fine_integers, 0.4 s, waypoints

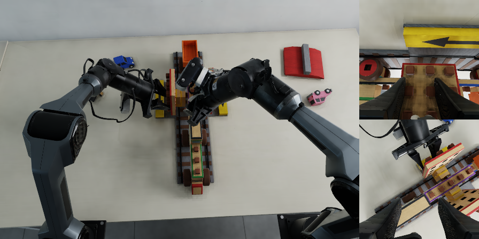R 320 -12 211, 26 42 -87, 86 -52 0, 57. L 403 70 79, -1 -71 -71, 100 -1 0, 45. Camera -25 34 827, 43 -1 -90, -3 -100 0
32016,-1228,21106,-24547,-13831,-6473,5713,40347,7048,7914,17710,17530,-7395,4517

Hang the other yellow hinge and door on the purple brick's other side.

31979,-1169,21111,-24537,-13860,-6466,5780,40379,6896,7937,17637,17573,-7412,0
